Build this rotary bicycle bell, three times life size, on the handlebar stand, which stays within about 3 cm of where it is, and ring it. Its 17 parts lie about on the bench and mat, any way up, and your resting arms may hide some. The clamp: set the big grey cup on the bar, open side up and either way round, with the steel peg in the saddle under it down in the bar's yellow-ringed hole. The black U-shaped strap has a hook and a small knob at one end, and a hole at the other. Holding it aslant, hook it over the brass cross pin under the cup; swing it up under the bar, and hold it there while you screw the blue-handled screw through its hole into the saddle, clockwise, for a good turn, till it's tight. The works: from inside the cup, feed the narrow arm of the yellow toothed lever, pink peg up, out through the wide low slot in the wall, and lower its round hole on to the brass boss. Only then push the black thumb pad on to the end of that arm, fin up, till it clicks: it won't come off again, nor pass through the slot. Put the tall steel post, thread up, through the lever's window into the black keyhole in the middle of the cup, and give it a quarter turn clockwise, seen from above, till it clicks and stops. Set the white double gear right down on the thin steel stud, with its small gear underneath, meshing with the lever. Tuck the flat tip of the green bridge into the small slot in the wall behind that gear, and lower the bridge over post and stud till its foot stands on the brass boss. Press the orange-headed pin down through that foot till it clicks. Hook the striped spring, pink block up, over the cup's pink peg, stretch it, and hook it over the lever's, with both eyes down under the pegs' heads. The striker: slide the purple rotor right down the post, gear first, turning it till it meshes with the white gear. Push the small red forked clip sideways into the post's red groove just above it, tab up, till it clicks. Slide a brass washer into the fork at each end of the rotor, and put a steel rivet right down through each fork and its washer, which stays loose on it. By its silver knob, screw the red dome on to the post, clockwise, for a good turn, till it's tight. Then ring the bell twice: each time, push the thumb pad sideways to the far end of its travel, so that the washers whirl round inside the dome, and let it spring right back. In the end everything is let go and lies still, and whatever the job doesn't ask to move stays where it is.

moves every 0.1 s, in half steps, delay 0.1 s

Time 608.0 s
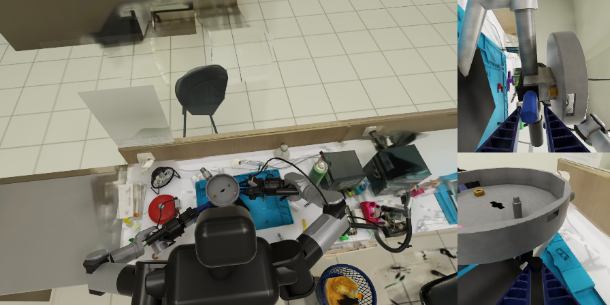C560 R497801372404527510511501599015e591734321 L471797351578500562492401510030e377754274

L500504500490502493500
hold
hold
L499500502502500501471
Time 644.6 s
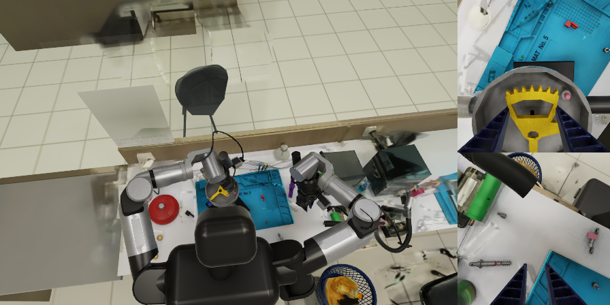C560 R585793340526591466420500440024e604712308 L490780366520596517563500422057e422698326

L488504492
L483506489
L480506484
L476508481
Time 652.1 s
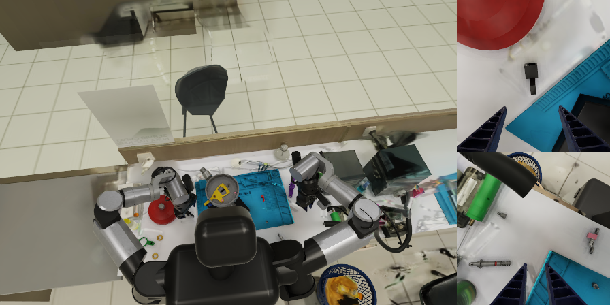C560 R585793340526591466420500440024e604712308 L443816346500600500557500582066e393713316

L503514502500494500500
L501512503500494500500
L502512504500494500500
L501512503502492501500
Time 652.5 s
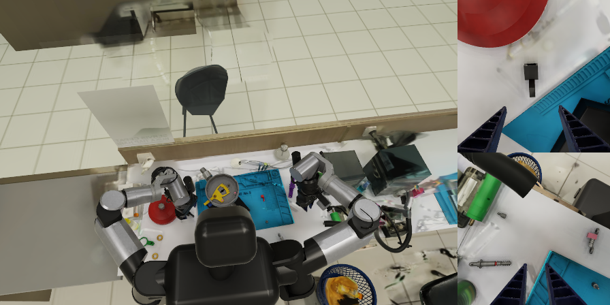C560 R585793340526591466420500440024e604712308 L444819346500600500554500584066e394715317

L501508503
hold
hold
hold
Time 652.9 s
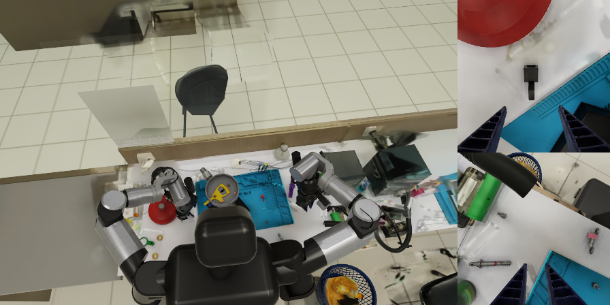C560 R585793340526591466420500440024e604712308 L444820346500600500552500586066e394716317

hold
L500510500500500500461
L500520500500500500461
L498524499497500501474
L498524499499500502493
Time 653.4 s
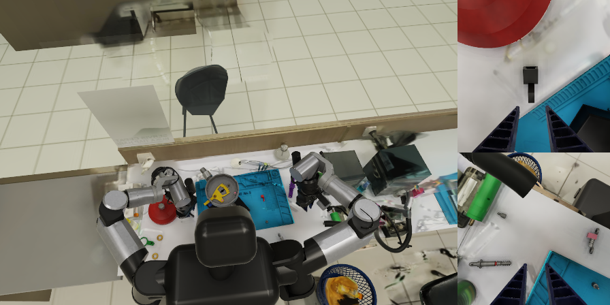C560 R585793340526591466420500440024e604712308 L444824346500600500552500585028e395718318

L498524499
L499524497
L498514499
L498512499e495518497
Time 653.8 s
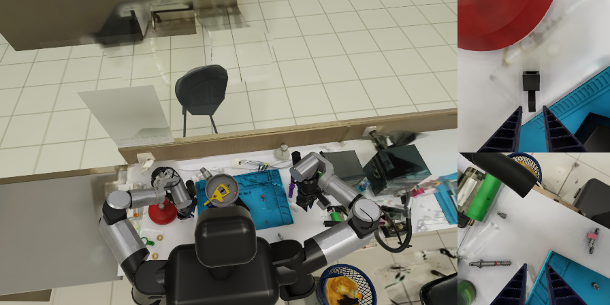C560 R585793340526591466420500440024e604712308 L444828345499600500552501585028e396721318

L498512503e495520497
L500514500
L501510503
L501512503
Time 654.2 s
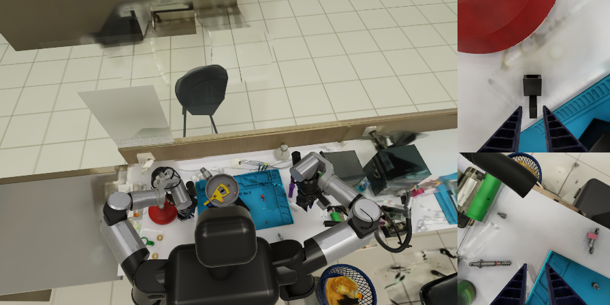C560 R585793340526591466420500440024e604712308 L444830345499600500552501585028e396723318

L499512502
L498510499
hold
hold
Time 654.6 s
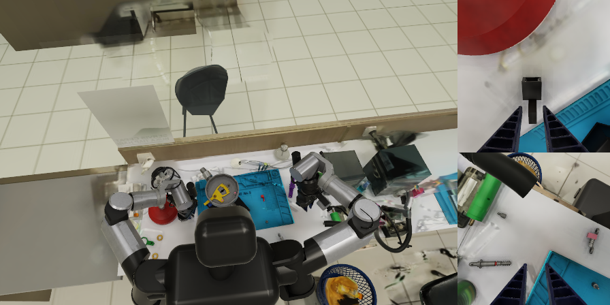C560 R585793340526591466420500440024e604712308 L444832345499600500552501585028e396724318

hold
hold
L499500502500500500473
L499500502500500500473
L500500500498500499486
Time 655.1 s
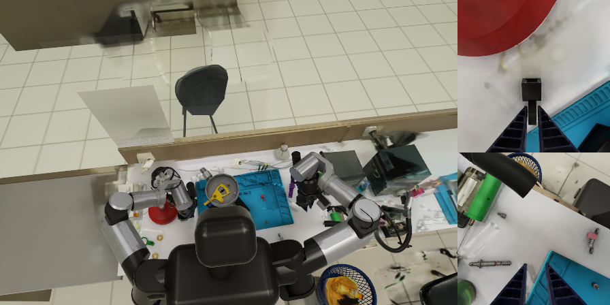C560 R585793340526591466420500440024e604712308 L443832346499600500552501585009e396724318

L500500500498500499493
L500500500500500500493
L501500498500500500493
hold
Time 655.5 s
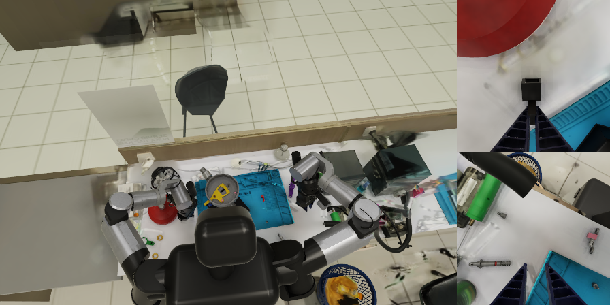C560 R585793340526591466420500440024e604712308 L443832346499600500552501585009e396723318

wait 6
L498462499500504500493
L495426497500510500493
L488422504503524499493
L482442498503534499493
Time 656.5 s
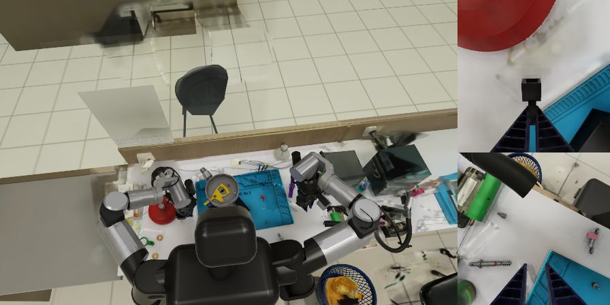C560 R585793340526591466420500440024e604712308 L442822344500600499560501580009e393718316

L477458494503536499493
L479464495503538499493
L478466493503538499493
L478466493503536499493
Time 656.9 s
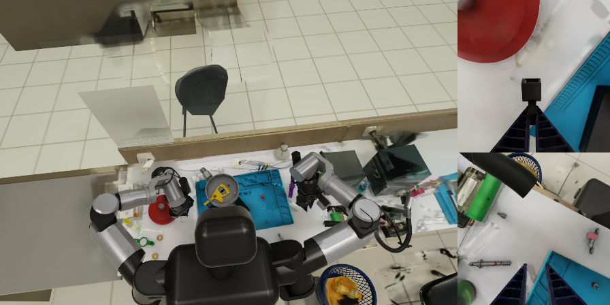C560 R585793340526591466420500440024e604712308 L438814342500600500580500560009e389713312

L480466494503536499493
L482466495503538499493
L486466495503538499493
L489466495502536501493
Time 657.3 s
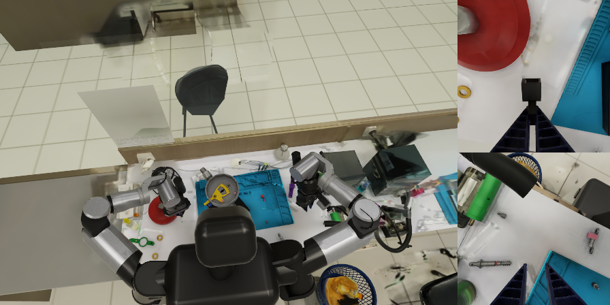C560 R585793340526591466420500440024e604712308 L434808340500600501593499536009e385709308

L495466494502538501493
L498466496503538499493
L502466497503538499493
L505466496503538499493
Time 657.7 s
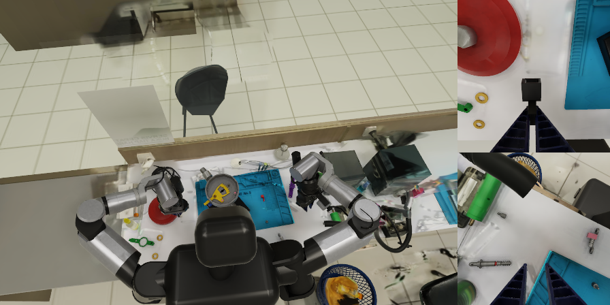C560 R585793340526591466420500440024e604712308 L433801338501600501600499505009e384705306

L511466498503538499493
L513466499503536499493
L518466498503536499493
L521466497503538499493
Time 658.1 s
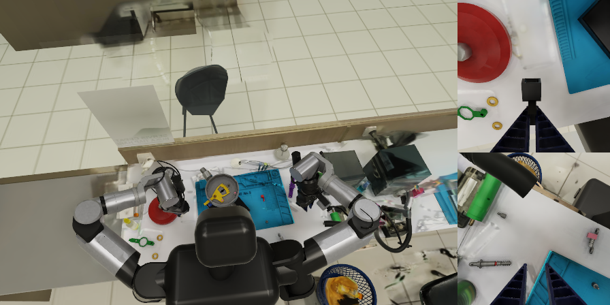C560 R585793340526591466420500440024e604712308 L436796337501600502598499481009e385703306

L527466499503538499493
L532466500503538499493
L534466499503538499493e514498515
L534466499503538499493e516498516
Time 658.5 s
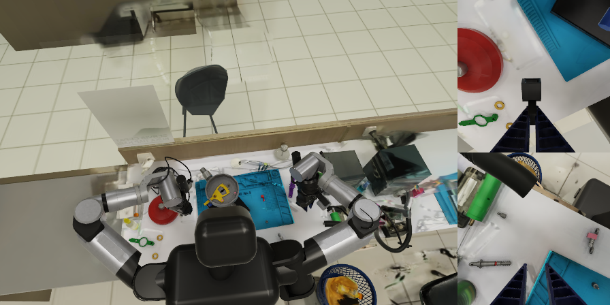C560 R585793340526591466420500440024e604712308 L442789336502600503589499455009e387701308

L536468498501538498493
L534468499503538499493
L538470502503538499493
L538474502503536499493
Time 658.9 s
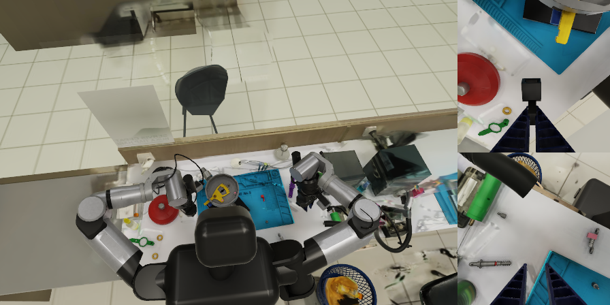C560 R585793340526591466420500440024e604712308 L450783335504600502571499429009e391700311

L524484504503522499493
L514500507502510501493
L510512510
L509514511502504501493
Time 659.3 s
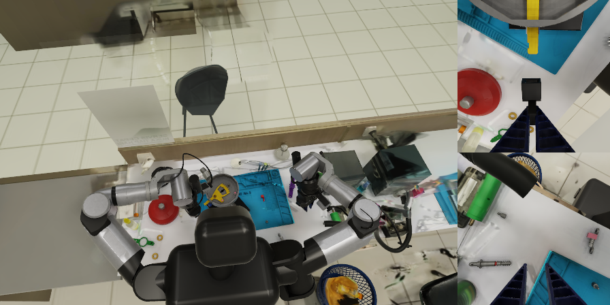C560 R585793340526591466420500440024e604712308 L453784336503600502565499424009e394700313

L508512510
L507510507
L505510506500502500493
L505510506
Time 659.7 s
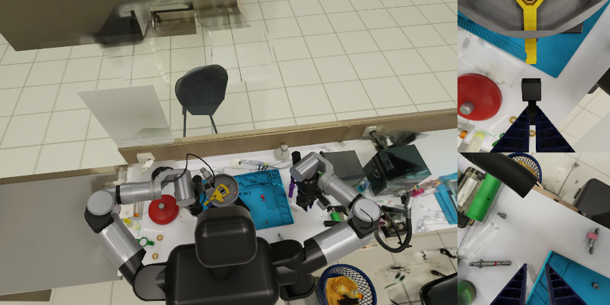C560 R585793340526591466420500440024e604712308 L455786337503600502563500423009e396701315

L507510507
L505508506
L501504506
L499500504
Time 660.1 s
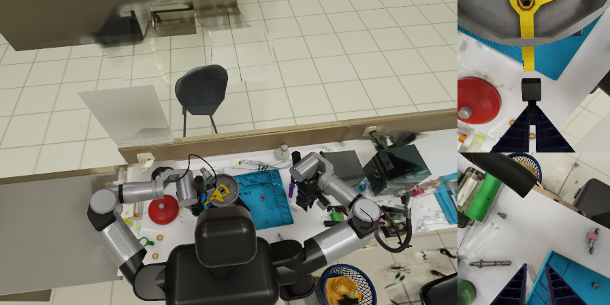C560 R585793340526591466420500440024e604712308 L456787337503600502563499423009e397702316

L499500504
L499500504
L499500504
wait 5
L502498501
L503498502499502502493
L504496505
L504496505498500503493
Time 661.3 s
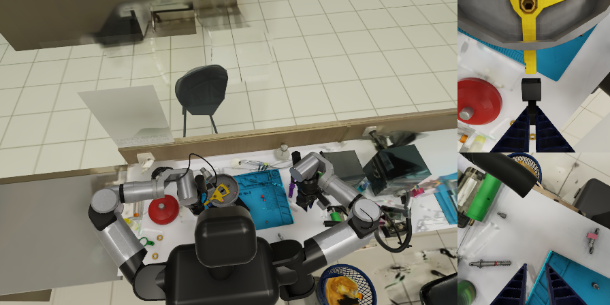C560 R585793340526591466420500440024e604712308 L456788338503600502563500422009e398702317

L505496506
L508498506
L505498506
L507498505
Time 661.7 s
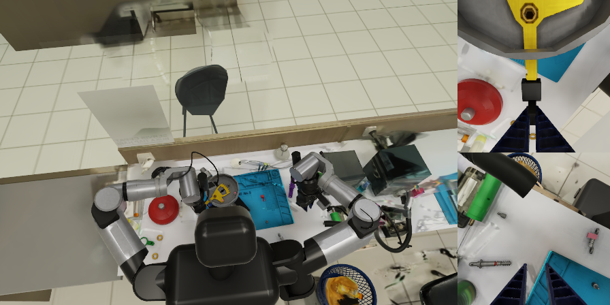C560 R585793340526591466420500440024e604712308 L458787339502600501563500422009e400702318

L510498510
L514498512
L513498509
L510498507
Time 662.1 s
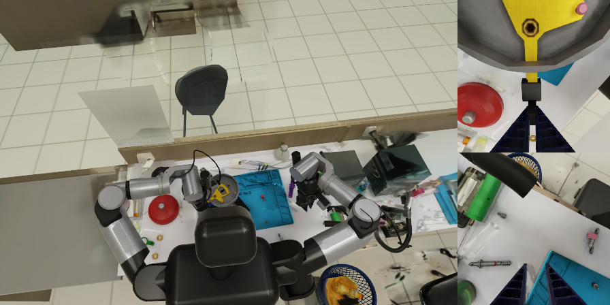C560 R585793340526591466420500440024e604712308 L460787341501600501563500422009e402703320

L512498508
L512498508
L510496510
L508498506
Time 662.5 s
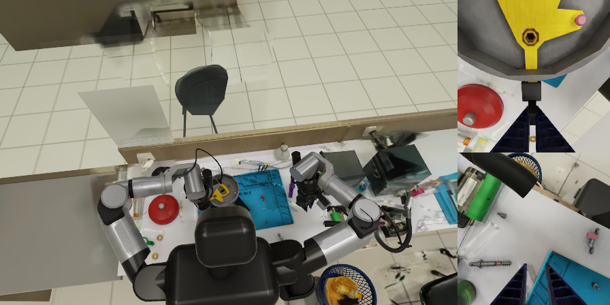C560 R585793340526591466420500440024e604712308 L461787342501600500563500422009e404703321

L508498506
L503498502
L500498500
hold
